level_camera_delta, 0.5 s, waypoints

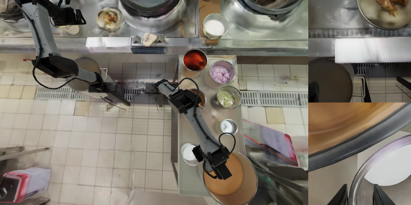R 214 760 -132, 2 100 -9, -88 -2 -47, 28. L -461 553 556, 2 89 45, 100 -2 -2, 98. Camera 870, -6 98 19, 100 6 0

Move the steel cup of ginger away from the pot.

R519435531500489498517 L500500500
